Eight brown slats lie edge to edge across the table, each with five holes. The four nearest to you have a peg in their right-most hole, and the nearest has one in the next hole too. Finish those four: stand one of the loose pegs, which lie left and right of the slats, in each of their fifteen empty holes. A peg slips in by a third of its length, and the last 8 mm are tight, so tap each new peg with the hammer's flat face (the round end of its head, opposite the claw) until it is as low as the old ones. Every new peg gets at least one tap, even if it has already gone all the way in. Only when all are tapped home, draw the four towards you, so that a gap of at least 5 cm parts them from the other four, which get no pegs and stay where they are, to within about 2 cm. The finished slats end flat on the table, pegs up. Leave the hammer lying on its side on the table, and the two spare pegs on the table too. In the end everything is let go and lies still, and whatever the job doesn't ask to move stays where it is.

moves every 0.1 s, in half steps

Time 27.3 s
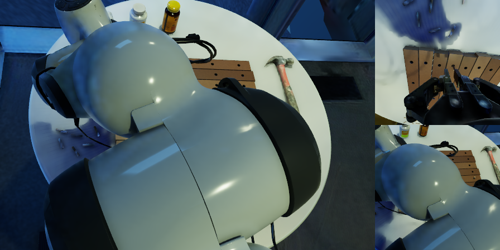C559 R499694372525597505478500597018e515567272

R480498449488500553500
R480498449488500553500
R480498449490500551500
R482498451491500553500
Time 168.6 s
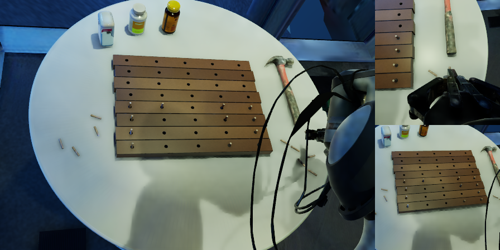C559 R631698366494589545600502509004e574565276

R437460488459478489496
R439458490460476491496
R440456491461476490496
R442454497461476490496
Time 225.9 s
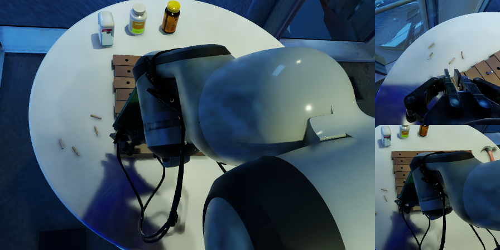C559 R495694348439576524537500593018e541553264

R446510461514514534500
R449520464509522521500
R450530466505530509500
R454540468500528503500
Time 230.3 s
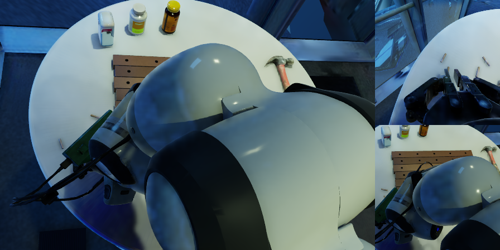C559 R475709343443570543559498581018e532562275

R488524497494496502500
R489520496494496502500
R490518497496496501500
R490516497
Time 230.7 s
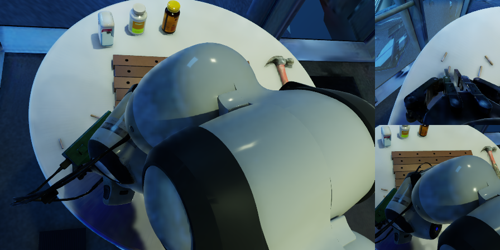C559 R475711343443570543559499581018e531563276

R490514497
R492514496
R492514496
R495512497
R493512498
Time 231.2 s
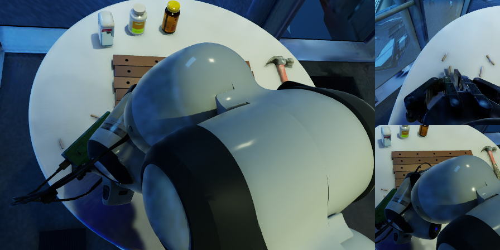C559 R475711342443571542559499581018e531564277

R493512498
R494510499
R496508498
R496504498
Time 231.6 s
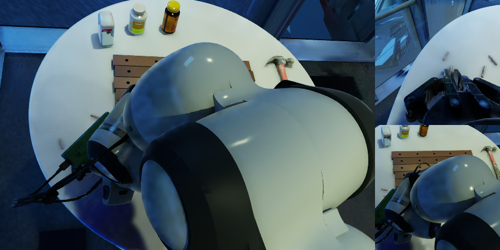C559 R474713342443571541557499582018e531564278

hold
hold
hold
hold
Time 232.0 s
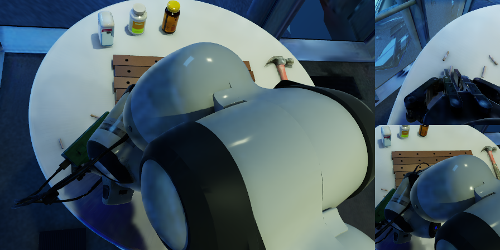C559 R474713343442571541558500582018e531564278

R499500498498500501482
R499500498498500501482
R499500498500500500484
R503500500500500500494
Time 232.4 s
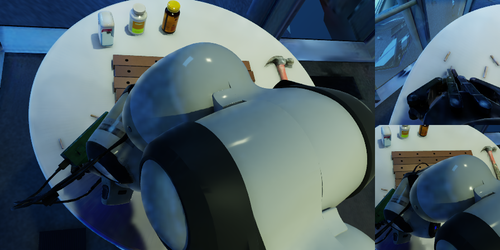C559 R474713342442571540557501582006e531565278

R504500502500500500494
R504500502500500500494
hold
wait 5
R500502500
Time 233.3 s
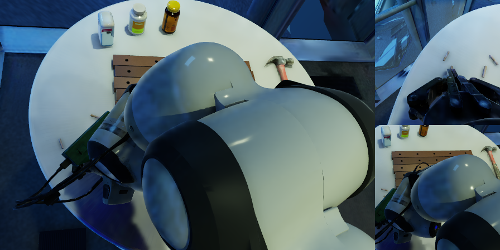C559 R474713342442571540558501582005e531564278

hold
R499478498
R499456498
R503428500504496505495
R505400503510494510495
R521394507509480508495
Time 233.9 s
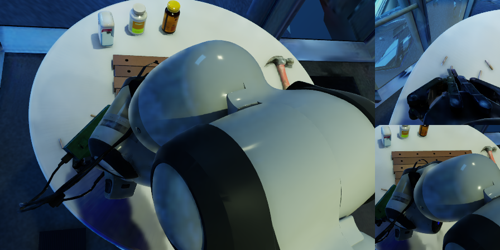C559 R474707344440570539555501584005e534562276

R533400507506466508495
R546420510502462499495
R551440510495464491495
R551458506488472479495
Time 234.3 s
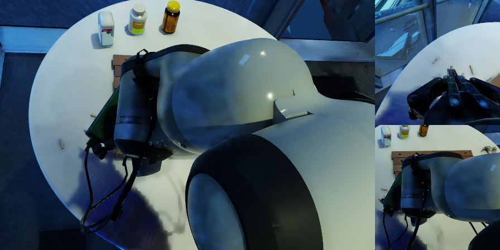C559 R483698349437573527539499592005e539557271

R545466505485478468495
R543470509483486460495
R545470515485490456495
R545472518486492453495
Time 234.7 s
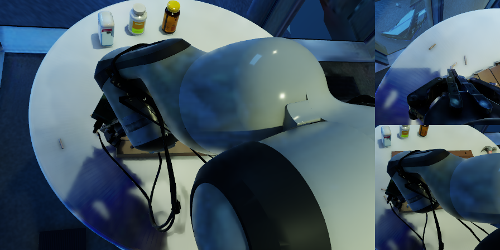C559 R491696352452586514529501596005e539556268

R548474518487492452495
R549476517487494452495
R548478516487494452495
R547480511484494451495
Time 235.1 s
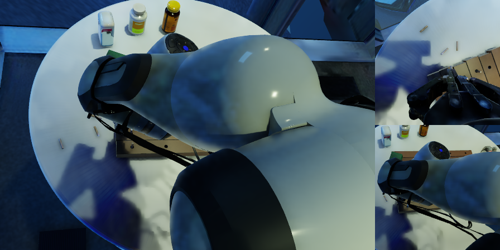C559 R499694357476597508524498597005e535556267

R550480512482494451495
R550482514483494450495
R550486519483494450495
R550492522483496447495
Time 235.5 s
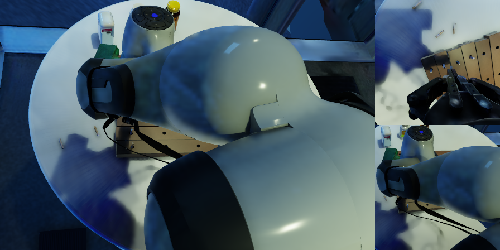C559 R507692360502600502520498598005e531557267

R550496524483496447495
R551496526485496446495
R549496527487496444495
R549494527487496444495
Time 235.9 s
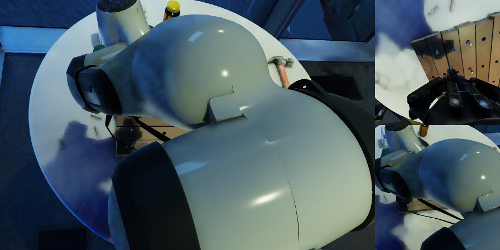C559 R515692364528596497517499599005e525562272

R547494527488496446495
R543498525489496450495
R539500523488496453495
R536506520491498456495
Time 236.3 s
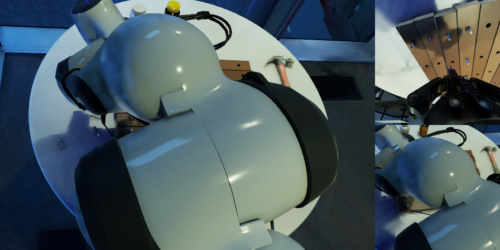C559 R522694368550586494514499599005e518569277

R532508518492498461495
R527512515493498465495
R521510511494500469495
R516504508494500477495
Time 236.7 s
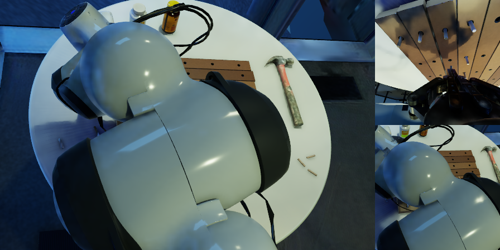C559 R526699370563578493512499599005e513577281

R511500504495500481495
R510496503496500482495
R507492499496500485495
R506488498496502488495
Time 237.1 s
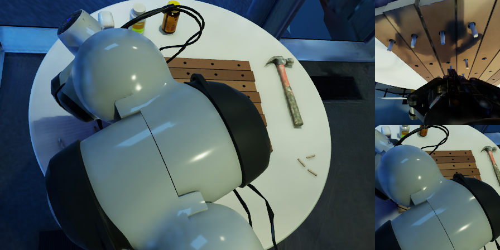C559 R528702372567574493511499599005e511582283

R502490496497502490495
R502490496497502490495
R501490494497502492495
R499488493497502492495
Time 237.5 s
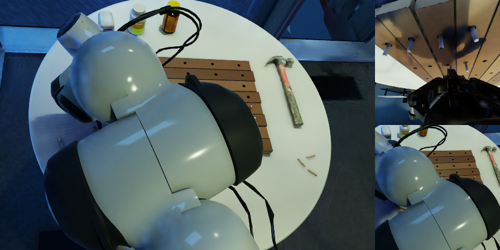C559 R528704372568573493512499599005e510584284

R499484493497500492495
R498480491498500494495
R500478490498502494495
R500478490496502495495
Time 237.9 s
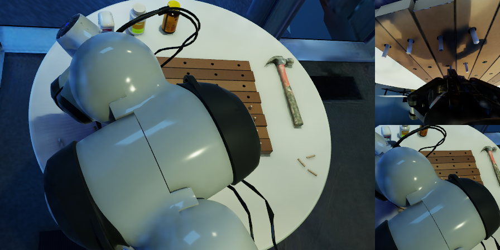C559 R528704372569572493512499599005e509584284

R500480490496502495495
R498482491
R497488492
R497492492
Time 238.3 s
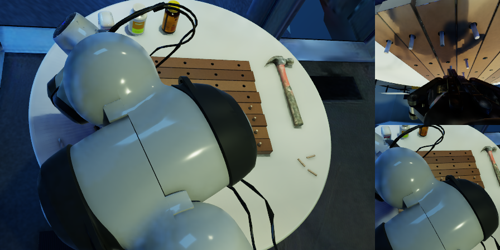C559 R528702372571570492512499599005e508584283

R498498494
R499500496
hold
hold
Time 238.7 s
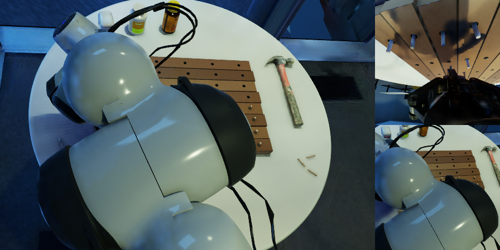C559 R528702371570571491512500599005e508584283

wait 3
R500502497
R499504496
R499506496
R499508496
R499510496
R499512496
R499512496
R499514496
R499514496
R499516496
R499516496
R500516497
R500514497
R500514497
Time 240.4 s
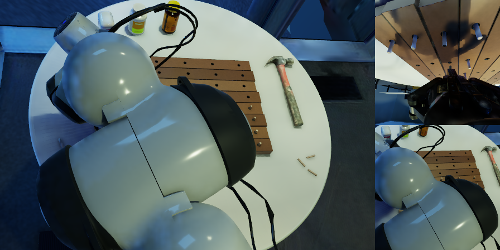C559 R528702371570571491513501599004e508584283

R500514497
R499510498
R497508502
R497504502
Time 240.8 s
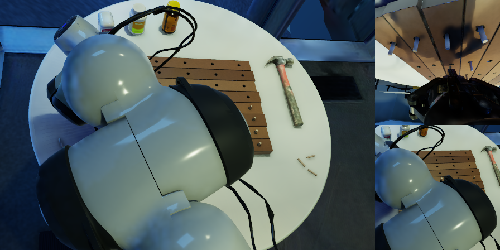C559 R528703370570571490512501599004e508585284

R498502504
hold
hold
hold
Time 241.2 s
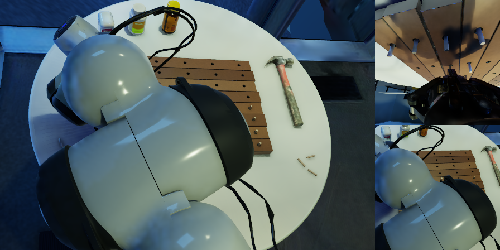C559 R528704371570571491512501599004e508585284

hold
R503500500
R501502502
hold
R500502500
R500504500
R500504500
R500506500
R500506500
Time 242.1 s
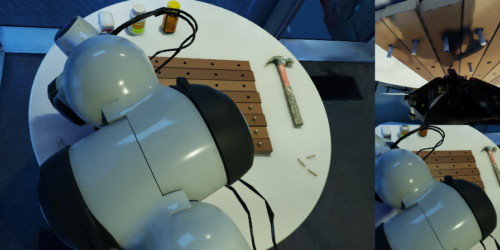C559 R528704371570571491512500599004e508585284

R501508502
R500510500
R500510500
R500510500
R500508500
R500508500
R500508500
R500508500
R500508500
R500508500
R500508500
R500508500
R500506497
hold
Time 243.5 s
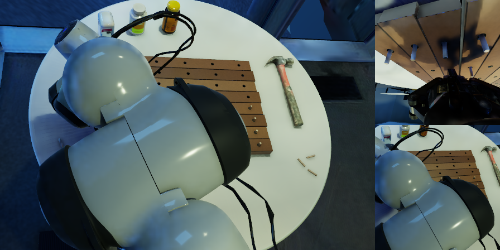C559 R528707370570571491512500599004e508586284

R498492501
R498490501
R498490501
R498490501
R498490501
R498490501500500500514
R498490501500500500513
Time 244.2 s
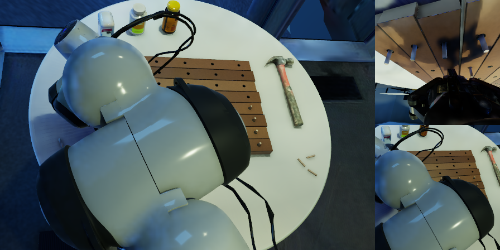C559 R528707371570571491512500599009e508586284

R500490500500500500513
R502492499
R502472499
R503454498
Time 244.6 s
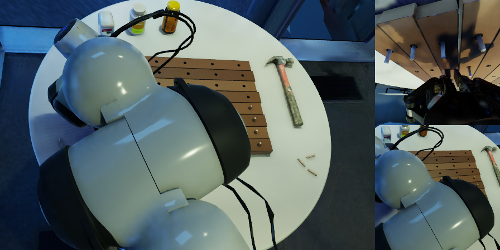C559 R528705371570571492512500599017e508585284

R506434495500494503500
R511422494501488507500
R527432489498474514500
R543448484499460521500
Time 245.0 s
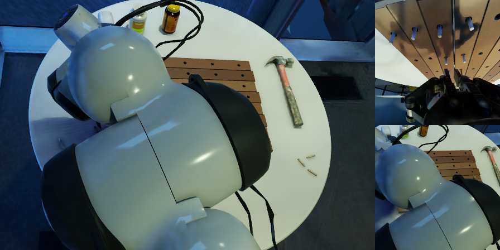C559 R528697373567574496507499600017e511578281

R559470479497452528500
R572486471495448529500
R577492465492448532500
R576494463492446532500
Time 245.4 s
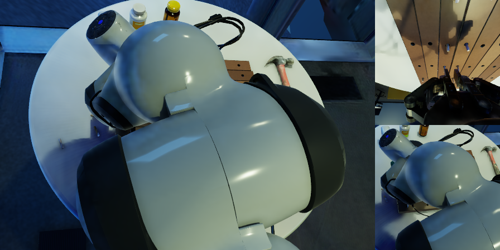C559 R537695373556583508485500599017e521567275

R573494463490446533500
R568494464490446533500
R565492466489446531500
R561494467488444530500
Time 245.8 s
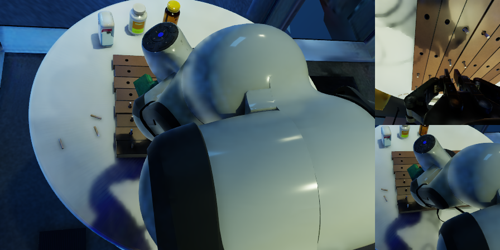C559 R550694370540591515461501592017e533559272

R556496468486446531500
R553496471485446530500
R553496473484446528500
R554494475484446528500
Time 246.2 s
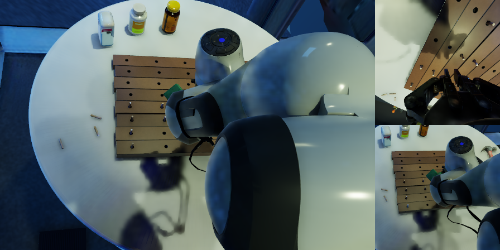C559 R560694368522597514440502580017e544556270

R554496478483446526500
R556496481481446525500
R558498480479448522500
R556498481476448519500
